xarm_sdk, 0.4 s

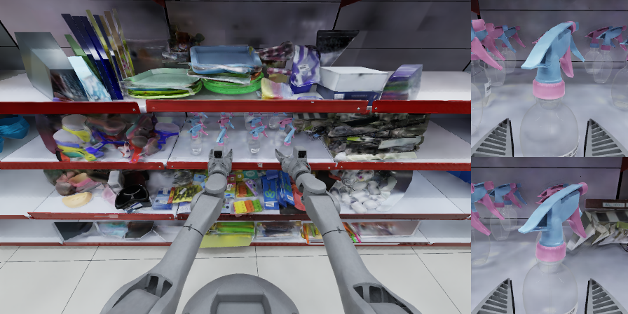R 737 -230 54, 97 1 -26, 2 -100 0, 86. L 735 95 53, 96 1 -26, 1 -100 0, 87. Camera 56 27 611, 75 0 -66, 0 -100 0
right.set_servo_cartesian([737.1, -229.6, 53.7, 179.6, -75.0, 1.3])
right.set_gripper_position(612)
left.set_servo_cartesian([734.7, 95.4, 52.6, -179.2, -74.7, -0.2])
left.set_gripper_position(618)

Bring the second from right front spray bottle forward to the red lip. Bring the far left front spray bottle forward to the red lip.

right.set_servo_cartesian([732.5, -229.6, 52.5, 179.7, -74.9, 1.3])
right.set_gripper_position(663)
left.set_servo_cartesian([729.4, 94.0, 52.9, -180.0, -74.8, 1.0])
left.set_gripper_position(668)
